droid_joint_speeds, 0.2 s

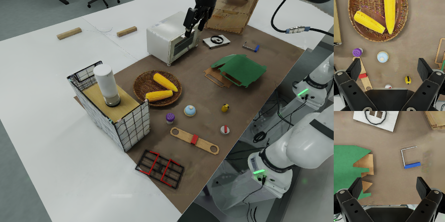R joints -9 6 17 -80 0 85 13, 561 -282 374, 1 2 -100, -6 -100 -3, 88. L joints -4 0 4 -86 2 92 1, 572 413 379, 11 6 -99, 2 -100 -6, 88. Camera 241 956 716, 35 -45 -82, -73 -68 6

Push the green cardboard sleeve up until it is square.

[0.00, 0.00, 0.00, 0.00, 0.00, 0.00, 0.00, 0.00, -0.04, -0.13, -0.04, -0.21, 0.01, 0.07, 0.24, 0.01]
